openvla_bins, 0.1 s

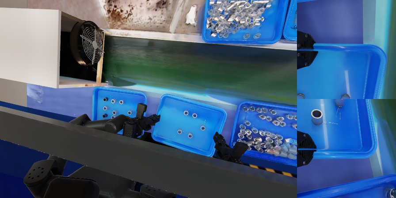R 395 206 910, 2 -53 85, 97 21 11, 3. L 60 110 984, 62 -18 76, 77 30 -56, 5. Camera 977, -27 14 -95

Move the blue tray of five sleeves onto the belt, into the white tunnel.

127 128 122 128 129 128 0 127 129 123 128 129 128 0
